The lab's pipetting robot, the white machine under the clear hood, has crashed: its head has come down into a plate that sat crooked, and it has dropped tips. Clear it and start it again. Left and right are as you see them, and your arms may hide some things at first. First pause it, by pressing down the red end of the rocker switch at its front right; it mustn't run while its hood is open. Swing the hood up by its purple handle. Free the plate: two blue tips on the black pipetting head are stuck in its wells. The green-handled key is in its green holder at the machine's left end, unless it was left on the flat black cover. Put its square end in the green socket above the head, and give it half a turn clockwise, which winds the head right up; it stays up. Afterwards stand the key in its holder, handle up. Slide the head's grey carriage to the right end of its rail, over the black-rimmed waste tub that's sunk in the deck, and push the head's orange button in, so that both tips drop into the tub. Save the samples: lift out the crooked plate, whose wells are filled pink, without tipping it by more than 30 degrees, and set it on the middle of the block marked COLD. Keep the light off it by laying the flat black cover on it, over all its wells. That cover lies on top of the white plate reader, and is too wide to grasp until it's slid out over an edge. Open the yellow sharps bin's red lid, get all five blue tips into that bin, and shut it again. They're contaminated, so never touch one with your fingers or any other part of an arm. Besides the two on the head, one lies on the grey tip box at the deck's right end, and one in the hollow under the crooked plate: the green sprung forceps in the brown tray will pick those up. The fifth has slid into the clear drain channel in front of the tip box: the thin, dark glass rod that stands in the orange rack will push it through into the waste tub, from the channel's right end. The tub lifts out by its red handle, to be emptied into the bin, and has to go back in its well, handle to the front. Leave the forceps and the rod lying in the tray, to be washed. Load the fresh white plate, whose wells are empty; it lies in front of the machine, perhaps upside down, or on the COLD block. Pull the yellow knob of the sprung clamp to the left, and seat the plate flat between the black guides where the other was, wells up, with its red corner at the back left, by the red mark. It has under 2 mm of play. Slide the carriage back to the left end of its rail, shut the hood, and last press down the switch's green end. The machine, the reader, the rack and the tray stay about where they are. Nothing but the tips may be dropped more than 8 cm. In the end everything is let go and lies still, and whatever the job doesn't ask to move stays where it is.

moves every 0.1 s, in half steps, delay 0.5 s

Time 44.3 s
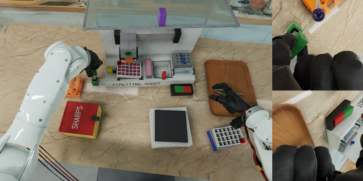C565 R583676326412538527456454423068e601624207 L457671351490596473505527596009e422625257

L500514498
L500514498
L500514498
L500512498
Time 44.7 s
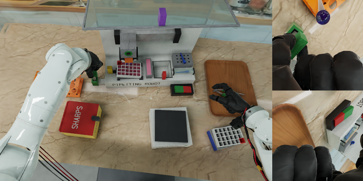C565 R583676326412538527456454423068e601624207 L457673351490596474505527596009e422626257

L500506498
hold
hold
hold
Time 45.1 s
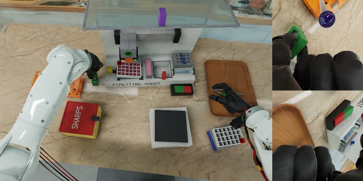C565 R583676326412538527456454423068e601624207 L457675351490596474505527596009e422626257

L500502498500500500515
L500502498500500500515
L500502500500500500508
hold
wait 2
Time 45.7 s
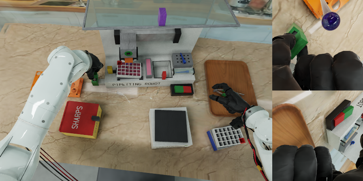C565 R583676326412538527456454423068e601624207 L457676351490596473505527596009e423626256

L500500500500500500522
L500500500500500500522
L500500500500500500510
hold
hold
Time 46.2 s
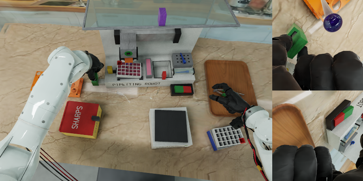C565 R583676326412538527456454423068e601624207 L457676351490596473505527596018e423626256

hold
hold
L498468500502500498508
L498438500503500494508
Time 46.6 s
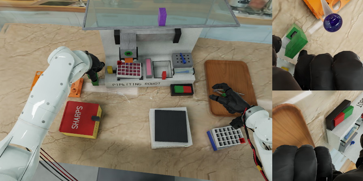C565 R583676326412538527456454423068e601624207 L457676351490596473505527596039e422626256

L508444501510498481500
L520468500515494470500
L523486492515494466511
L525488490515494466511
L523488490515494466506
L527488489513496467500
L527488489513494467512
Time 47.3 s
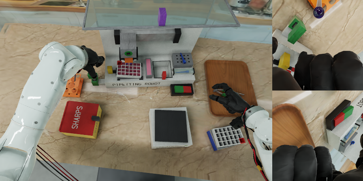C565 R583676326412538527456454423068e601624207 L460666352503598480506520598046e420627253

L527486491515494464511
L527488489515496464505
L527490491515494466500
L529488491513494467509
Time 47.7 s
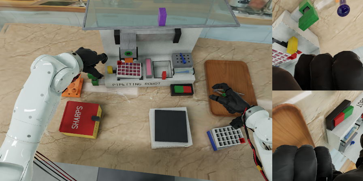C565 R583676326412538527456454423068e601624207 L465663351528596492506507600056e419631244

L531488489513496465509
L529488491515496464500
L527492491513494465500
L527492491513494467500
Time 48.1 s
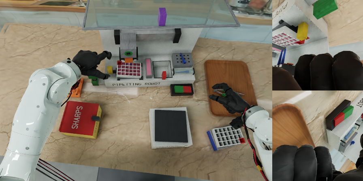C565 R583676326412538527456454423068e601624207 L471659350551586505502493600067e421635236

L529490491515494466500
L531494493509496471500
L534498495506498479500
L536496499503498490500
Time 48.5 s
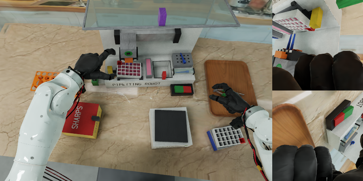C565 R583676326412538527456454423068e601624207 L477656349569571514497483599075e425637230

L538502498
L550500497
L558498499
L562498500
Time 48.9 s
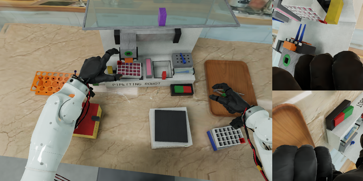C565 R583676326412538527456454423068e601624207 L484653348582551524488475596075e432640226

L562498500
L562498500
L562498500
L562498500
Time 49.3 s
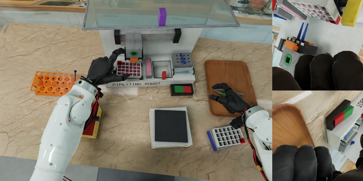C565 R583676326412538527456454423068e601624207 L492653348582551525487475596076e437641227

L562498500
L558498501
L548498499
L540498500
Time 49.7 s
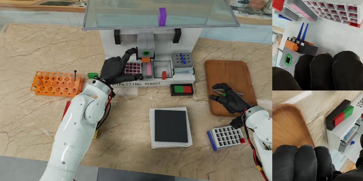C565 R583676326412538527456454423068e601624207 L504653349583551525487475596076e442641228

L524498500
L520498500
L520498500
L522498500
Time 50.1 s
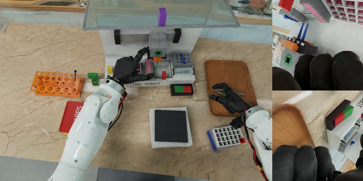C565 R583676326412538527456454423068e601624207 L514653349583551524487475596076e447641230

L520498498
L518498498
L520498498
L520498500
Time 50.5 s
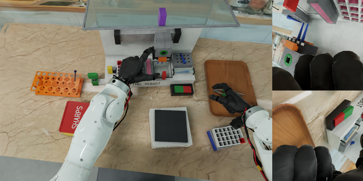C565 R583676326412538527456454423068e601624207 L518653349583551524487475596076e450641231

L514498499
L508498497
L508498497
L508498497
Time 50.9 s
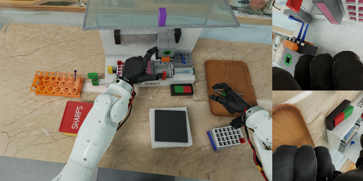C565 R583676326412538527456454423068e601624207 L521653349583551524487475596076e452640232

L508498497
L508498497
L508498497
L508498497
R515478485501492486507 L498500484499500506500
R527458467500484474507 L489504469495498513500
R528460473500486480500 L489506471495498511500
R525464471498484480500 L489506471498494516500
R528458461500480476500 L491506465498488526500
R526460473502486480500 L497502470498492518500
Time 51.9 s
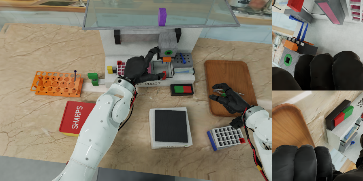C565 R583675325412541525456455422070e603623206 L522653349582552525487475596076e452640231

R523466468500484480500 L513504469507496513500
R524460458502478476500 L519508464516496517500
R523468470502486480500 L521510468509498511500
R519472466502484480509 L527516489508504497500
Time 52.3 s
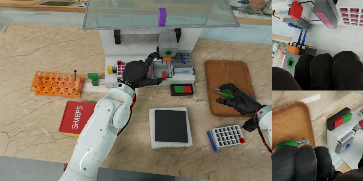C565 R588668320417553516459461418073e609616203 L520655344574562527485476596076e450641226

R522464456504478474509 L538522502509510487500
R526460453507476469500 L541536512503514486500
R522468452507476469500 L538534521500514484500
R516478452507478471500 L519520530499508490500
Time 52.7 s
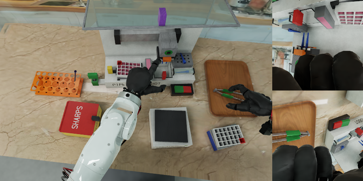C565 R594659313425566507464469412073e616605198 L522656337564569534485468594076e450642222

R514482455507478471500 L505508532
R510492457507480471508 L499496532
R509498463509482469508 L499496530
R503506468509484469500 L500496518
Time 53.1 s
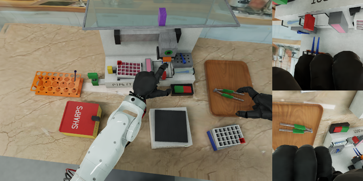C565 R598652304440580499474480406081e619597191 L530661338574560531490465593076e453641225

R499510470509484469500 L499496508
R498518474507486469500 L498496504
R496524476507488467500 L498496504
R494532480505490465500 L499496490
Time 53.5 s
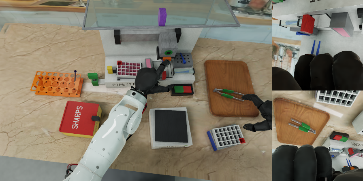C565 R601650296461592497485490402088e617596184 L531663344575559529491466594076e454640230

R488540481503490468500 L500496474
R489544485503490468500 L501500464
R489548487501492466500 L500502462
R487546489499492468500 L500504476
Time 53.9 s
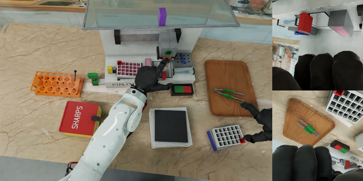C565 R603653291486599500494500400089e614596178 L531663345575560529491466594076e454640231

R485542493498494474500 L499506490
R487534495498496480500 L500504496
R490518499499496490500 L500504498
R494514501497496492500 L500504498
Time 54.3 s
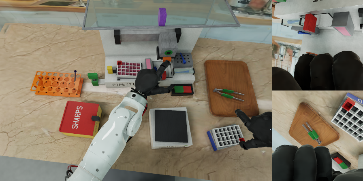C565 R603660289510599503500503400089e613596176 L531662340575559530490466593076e454641228

R500514502499498488500 L500504498
R498516500499498488500 L500504498
R496516500499498490500
R498516500499498490500
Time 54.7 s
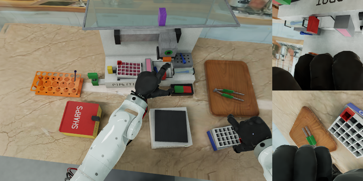C565 R601667288527596503504502400089e615595180 L531662338575559530490466593076e453641226

R500516500499500488500
R498512500499500490500
R496506502
hold
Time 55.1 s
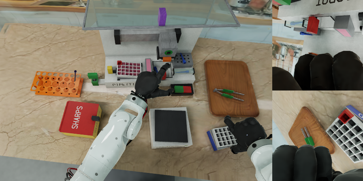C565 R601670288535593503505501400089e617595183 L531662338575559530490466593076e453641226

hold
hold
hold
hold
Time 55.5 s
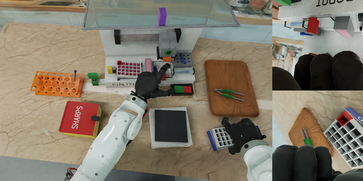C565 R601673288541591502506500400089e617596185 L531662338575559529490466594076e453641226

hold
R502518500
R504536498500502502500
R500536496
R498528498
R498514502500500500460
R498506500500500500460
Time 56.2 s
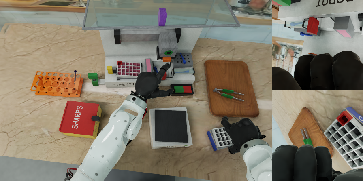C565 R601674288542591503506500400089e617597185 L531662338575559529490466594076e453641226

R498500500500500500460
R498502498500500502460
R498502498500500502460
R498502498500500500460
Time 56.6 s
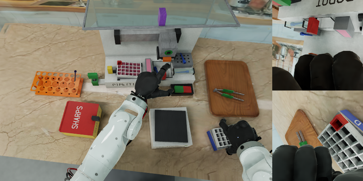C565 R601679288541591502505500400067e616599186 L531662338575559529490466594076e453641226

R500482498
R500462498
R500446504
R498446504
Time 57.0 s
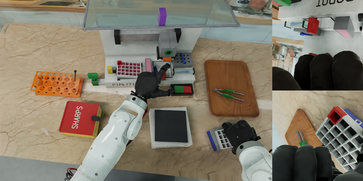C565 R601679288541591503505500400059e616599186 L531662338575559529490466594076e453641226

R498468502
R498488502
hold
R498496502
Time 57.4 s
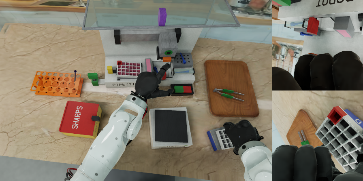C565 R601674288541591502504500400059e617597185 L531662338575559529490466594076e453641226

R500496502
R500496502
R498498502
hold
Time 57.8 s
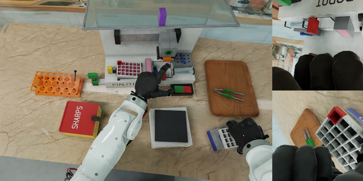C565 R601670288541591502505500400059e618594184 L531662338575559529490466594076e453641226

hold
hold
R479496512500490500490 L478500496505504514495
R460494522498480500490 L455500494513510529495
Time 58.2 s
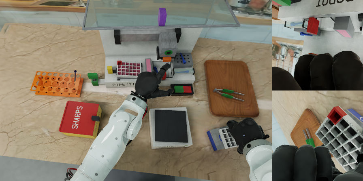C565 R601670288541591502505500400059e618594185 L531662338575559529490466594076e451641226

R450492527500474500490 L442498497515510535500
R450490527500474500490 L443498497515510535500
R450490523500474500490 L445496495515510533492
R450488523502474500490 L443496497515510533492
R450490521500474500490 L443498497515510535500
R448490521500474500490 L446498499515510535500
R448486521502472500490 L446496499515510535500
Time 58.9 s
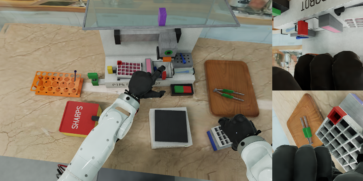C565 R593669291540591507519499402059e619594189 L523663337564571530504458591073e444641226

R447488517500472500490 L446494501517510535500
R447488515500474500490 L446494503517510535494
R445486515502474502490 L446494503515508535494
R445486513500472502490 L446494503517508533500
